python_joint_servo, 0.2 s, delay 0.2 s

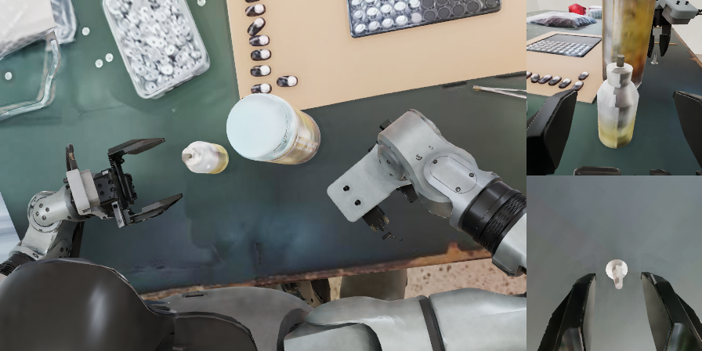R joints -21 -82 31 -34 -6 9 69, 153 -189 28, -10 17 -98, 88 47 -1, 31. L joints -24 74 -61 5 -66 -48 -55, 195 96 86, 18 -98 -4, -98 -18 1, 72. Camera 131 -218 767, 5 26 -96, -14 -95 -27
right.servo_j([-0.361, -1.436, 0.542, -0.585, -0.112, 0.155, 1.208])
right.gripper.move(0.031)
left.servo_j([-0.421, 1.296, -1.061, 0.086, -1.151, -0.837, -0.965])
left.gripper.move(0.072)

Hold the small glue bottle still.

right.servo_j([-0.364, -1.397, 0.579, -0.558, -0.167, 0.159, 1.196])
right.gripper.move(0.020)
left.gripper.move(0.070)
